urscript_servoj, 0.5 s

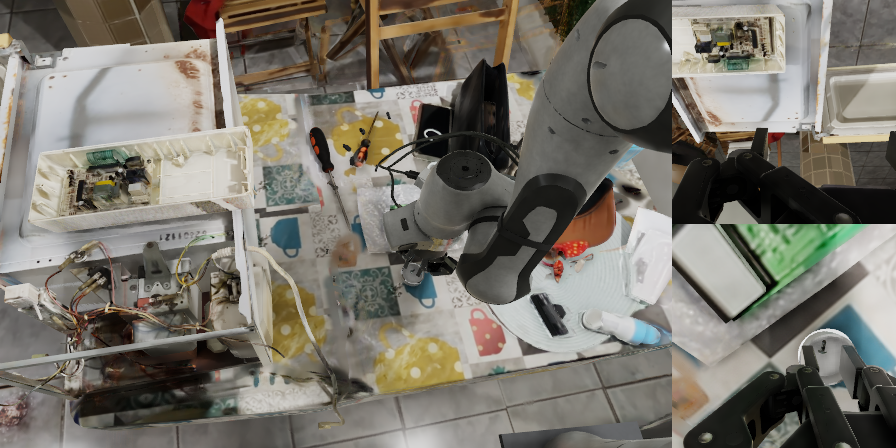R joints 11 46 -1 -135 -53 181 -78, 395 -212 35, -1 1 -100, -65 -76 0, 25. L joints 3 -62 8 -161 2 127 6, 352 402 582, 49 -2 -87, 0 100 -2, 89. Camera 65 10 904, 45 -8 -89, -9 -100 4
servoj([0.1866, 0.8040, -0.0199, -2.3553, -0.9312, 3.1668, -1.3592]) # right
rq_move(182) # right
servoj([0.0467, -1.0885, 0.1390, -2.8025, 0.0436, 2.2203, 0.1033]) # left
rq_move(1) # left

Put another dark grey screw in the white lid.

servoj([0.1401, 0.7419, 0.0293, -2.3925, -0.9276, 3.1246, -1.3810]) # right
rq_move(176) # right
rq_move(0) # left
